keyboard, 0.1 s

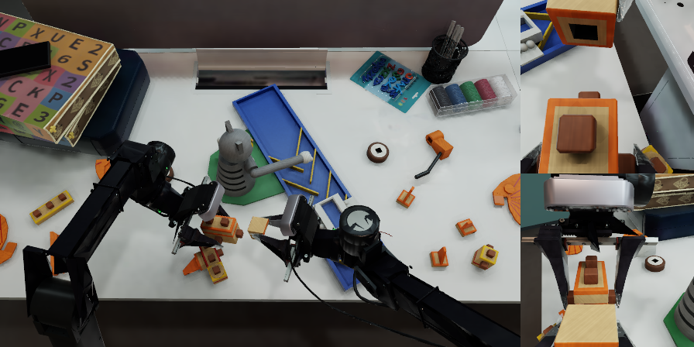R -12 747 282, -94 18 30, 32 10 94, 31. L -92 799 297, 78 56 -29, -27 -13 -96, 54. Camera 938, -2 88 47, 100 2 0

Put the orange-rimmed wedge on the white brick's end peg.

R> d2 r3 x31 L> x41
